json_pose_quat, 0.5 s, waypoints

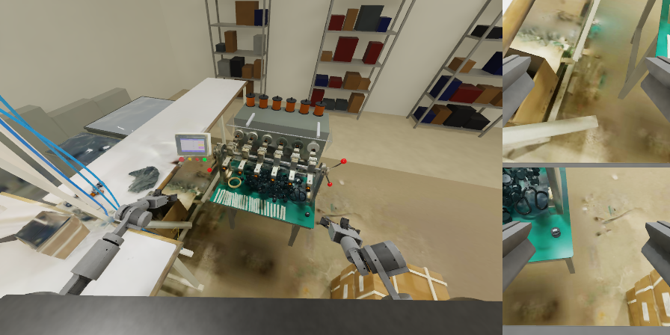R 489 -384 316, 68 -30 -66, -40 -92 1, 74. L 688 480 236, 73 1 -69, 0 -100 0, 74. Base. Camera 106 0 1036, 71 1 -70, 1 -100 0
{"right": {"position": [0.489, -0.384, 0.316], "rotation": [0.086, 0.894, -0.184, 0.401], "gripper": 0.074}, "left": {"position": [0.688, 0.480, 0.236], "rotation": [0.003, -0.918, -0.001, -0.396], "gripper": 0.074}, "base": [0.000, 0.000, 0.000]}

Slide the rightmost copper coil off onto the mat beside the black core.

{"base": [0.024, 0.004, 0.032]}
